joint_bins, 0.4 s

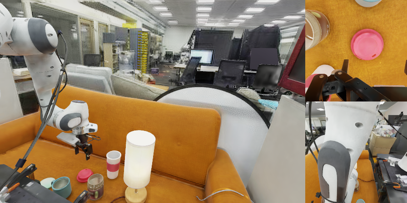R joints 33 60 -6 -112 32 166 1, 478 202 166, -6 0 -100, 9 100 0, 88. Camera -42 -433 800, 87 35 -34, 40 -92 6

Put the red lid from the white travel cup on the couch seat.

done
